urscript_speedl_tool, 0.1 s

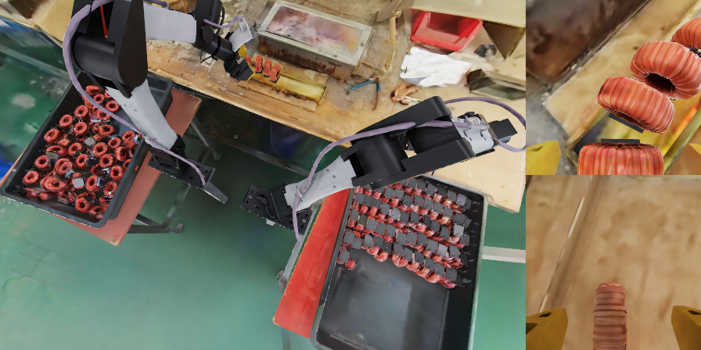R 438 597 283, 5 82 58, 100 -1 -9, 67. L -58 585 551, 67 72 21, 31 -1 -95, 78. Camera 654, -1 96 26, 100 1 0

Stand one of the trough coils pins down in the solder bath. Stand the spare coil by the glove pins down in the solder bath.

speedl(in_tool([0.003, 0.000, 0.004, -0.04, -0.02, -0.02]), a=5) # right
rq_move(75) # right
speedl(in_tool([0.004, 0.001, 0.001, 0.00, 0.00, 0.00]), a=5) # left
rq_move(46) # left
